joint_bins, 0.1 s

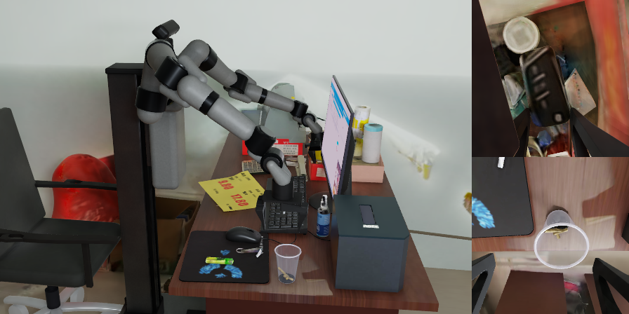R joints -80 65 -98 -71 13 -4 -56, 384 -453 150, 0 0 -100, 100 -8 0, 89. L joints -38 40 -32 -54 -25 -21 -63, 535 336 32, 12 -23 -97, -97 16 -16, 35. Camera 381 -1758 823, -9 94 -34, 100 9 0

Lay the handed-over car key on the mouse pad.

128 128 128 128 128 128 128 247 127 130 127 126 130 130 128 1
